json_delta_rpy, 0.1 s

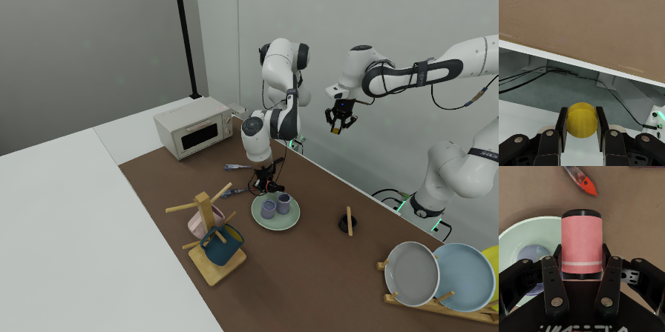R 499 -72 87, -25 1 -97, -94 -24 24, 50. L 118 -25 228, -1 -1 -100, 25 -97 1, 31. Camera 993 370 787, -49 -56 -66, -75 66 0

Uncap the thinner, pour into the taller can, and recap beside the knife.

{"right": {"position": {"x": 0.1, "y": 1.2, "z": -1.5}, "rotation": {"roll": 2.8, "pitch": 0.2, "yaw": 0.0}, "grip": 0.11}, "left": {"grip": 0.00}}
